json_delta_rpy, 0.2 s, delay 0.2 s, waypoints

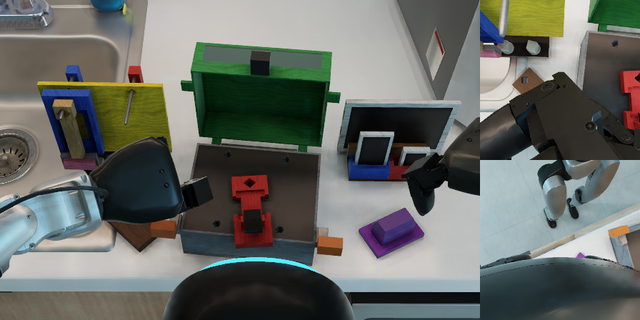R 260 -199 150, -25 20 -95, 39 92 10, 54, tips -43 49 123, -42 111 117, -61 44 48. L 315 120 100, 36 2 -93, 4 -100 -1, 58, tips 42 51 124, 45 118 118, 60 45 48. Camera -114 -2 757, 59 3 -81, 4 -100 -2

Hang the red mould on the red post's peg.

{"right": {"position": {"x": 0.3, "y": 0.0, "z": -0.1}, "rotation": {"roll": 0.2, "pitch": -0.2, "yaw": 0.0}, "grip": 0.61, "thumb": {"thumb_x": 0.0, "thumb_y": 1.8, "thumb_z": 0.0}, "index": {"index_x": 0.3, "index_y": -0.9, "index_z": -0.1}}, "left": {"position": {"x": 18.9, "y": -53.6, "z": -2.9}, "rotation": {"roll": -0.9, "pitch": 20.2, "yaw": -0.3}, "grip": 0.66, "thumb": {"thumb_x": -0.1, "thumb_y": 0.5, "thumb_z": 0.0}, "index": {"index_x": -0.4, "index_y": -1.4, "index_z": 0.0}}}
